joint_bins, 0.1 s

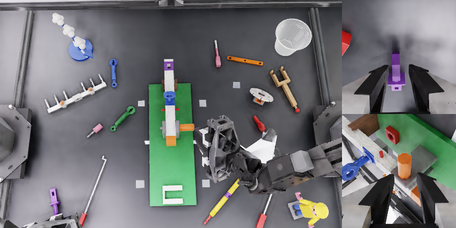R joints 22 12 36 108 -53 62, 2 -64 87, 62 48 -62, -70 -1 -71, 24. L joints -53 13 34 8 64 16, -186 284 31, 35 12 -93, -29 96 1, 22. Camera -156 -7 800, 29 1 -96, -1 -100 -1

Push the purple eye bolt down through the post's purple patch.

128 128 128 128 128 128 104 128 128 128 128 128 128 90
